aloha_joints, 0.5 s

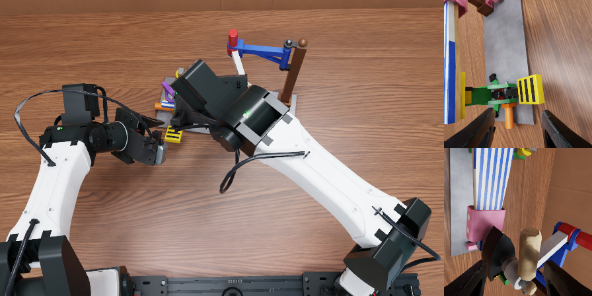R joints 48 104 106 -64 30 -53, 358 8 260, 65 -5 -76, 76 6 64, 51. L joints 4 86 57 -37 40 113, 331 167 141, 34 -63 -69, -77 24 -59, 39. Camera 27 32 912, 33 -1 -95, -2 -100 0
[0.073, 1.503, 0.988, -0.653, 0.706, 1.977, 0.42, 0.830, 1.811, 1.847, -1.122, 0.521, -0.923, 0.54]

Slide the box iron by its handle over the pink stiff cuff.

[0.079, 1.476, 1.016, -0.658, 0.717, 1.997, 0.43, 0.875, 1.773, 1.932, -1.230, 0.557, -0.857, 0.55]
